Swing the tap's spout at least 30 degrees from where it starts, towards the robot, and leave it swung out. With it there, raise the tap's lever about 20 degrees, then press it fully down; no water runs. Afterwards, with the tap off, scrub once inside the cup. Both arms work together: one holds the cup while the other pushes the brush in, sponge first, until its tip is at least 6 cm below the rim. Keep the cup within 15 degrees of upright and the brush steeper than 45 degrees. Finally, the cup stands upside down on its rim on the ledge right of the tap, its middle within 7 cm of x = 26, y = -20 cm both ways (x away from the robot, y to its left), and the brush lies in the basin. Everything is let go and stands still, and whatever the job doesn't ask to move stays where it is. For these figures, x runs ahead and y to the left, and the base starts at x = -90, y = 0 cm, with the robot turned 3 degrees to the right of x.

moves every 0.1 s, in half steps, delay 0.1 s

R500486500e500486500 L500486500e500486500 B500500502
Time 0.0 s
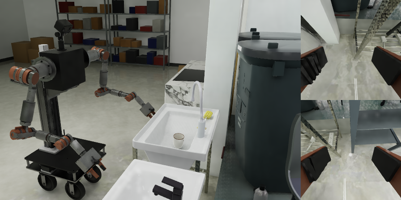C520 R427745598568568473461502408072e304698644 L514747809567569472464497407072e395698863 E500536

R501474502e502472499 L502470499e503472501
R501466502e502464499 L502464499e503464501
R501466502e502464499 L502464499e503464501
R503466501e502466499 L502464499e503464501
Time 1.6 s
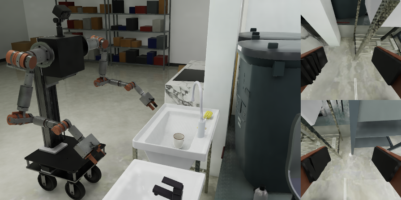C520 R427720598568568473461502408072e304674644 L514722809567569472464497407072e395673863 E500536

Re502500499 Le503500501
Re500500500 Le503500501
Re500500500 Le503500501
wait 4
R502494510499498498500 L496492491500506500500
R505488517498498494500 L494484485500510500500
R512476538497494488500 L487466469503522501500
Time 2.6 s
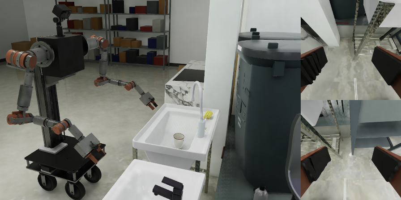C520 R427719598569567473462502408072e303673644 L513721808566569470462496408072e396672865 E500536

R517466560497490484500 L479456455504534500500
R520456578496488480500 L473440440504546500500
R523448590495488478500 L466430430505554502500
R523446595496486476500 L465428428504554500500
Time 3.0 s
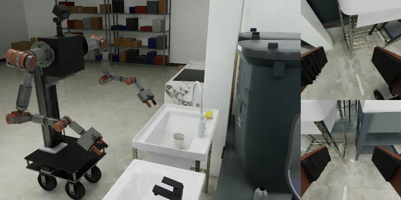C520 R432710612579556477469504405072e298673649 L507711796554571454437498422072e407668877 E500536

R525446596495486474500 L465430428504554500500
R523448597494486476500 L451442425504552500500
R524448598496486476500 L441450427504548500500
R520450598497488477500 L434460426504546500500
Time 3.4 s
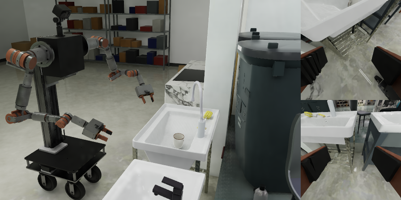C520 R438698633591538484481505402072e294673655 L497697780531573439411499454072e429659885 E500536

R514454600496488480500 L430464425504544500500
R507462605497490484500 L428466426504544500500
R502466608498492486500 L428466426503544501500
R500468608496492486500 L439470437503536501500
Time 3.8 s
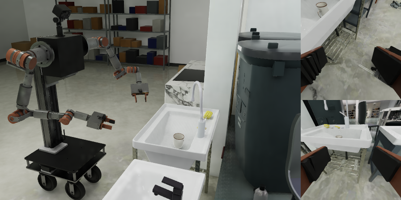C520 R440688655597524491489504401072e292672662 L481690764508575435401500487072e442653880 E500536

R499470611496490486500 L450474447502530499500
R499470611498492486500 L467482462500522500500
R500470608498492486500 L482488477500512500500
R500470608498492486500 L492494490
